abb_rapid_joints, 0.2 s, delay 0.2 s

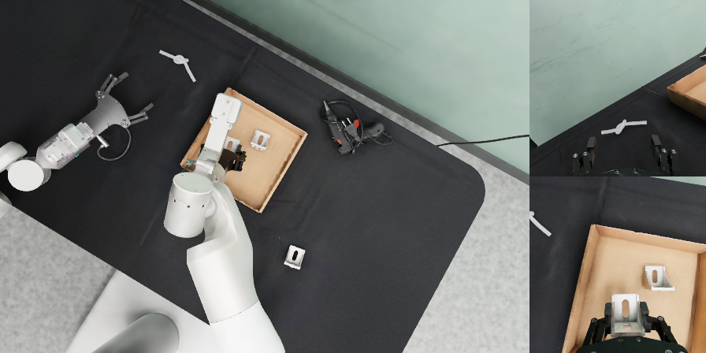R joints 68 9 -76 -66 112 40 -59, 577 8 78, 49 11 -87, 21 -98 -1, 35. L joints -11 36 26 -81 -14 -7 1, 577 232 82, 94 -30 -13, -33 -88 -35, 70. Camera 512 -116 889, 6 4 -100, 51 -86 0
T_ROB_R: MoveAbsJ [67.9,9.2,-75.8,-66.1,111.7,40.2,-59.1], vmax, fine, tool0;
T_ROB_R: g_MoveTo 34.9;
T_ROB_L: MoveAbsJ [-10.5,35.7,26.2,-81.0,-13.7,-6.9,1.0], vmax, fine, tool0;
T_ROB_L: g_MoveTo 69.8;

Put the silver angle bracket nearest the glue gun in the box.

T_ROB_R: MoveAbsJ [66.3,6.5,-78.0,-60.8,107.8,38.3,-54.4], vmax, fine, tool0;
T_ROB_R: g_MoveTo 0.0;
